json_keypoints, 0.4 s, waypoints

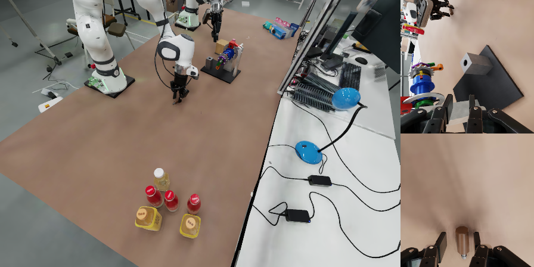R 406 -439 24, -6 -26 -96, 96 -27 1, 43. L 417 103 166, 37 -73 -57, -46 39 -80, 27. Camera 834 -1081 767, -20 53 -83, 89 44 6
{"right": {"points": [413.9, -407.6, 139.5, 376.0, -430.2, 23.6, 436.6, -447.0, 24.1]}, "left": {"points": [372.6, 190.7, 234.5, 405.8, 111.6, 147.3, 427.5, 93.5, 184.6]}}

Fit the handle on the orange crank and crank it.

{"right": {"points": [416.0, -409.7, 132.1, 379.0, -433.3, 16.5, 436.6, -447.6, 16.3]}, "left": {"points": [372.8, 190.9, 234.3, 406.1, 111.7, 147.4, 427.7, 93.8, 184.3]}}
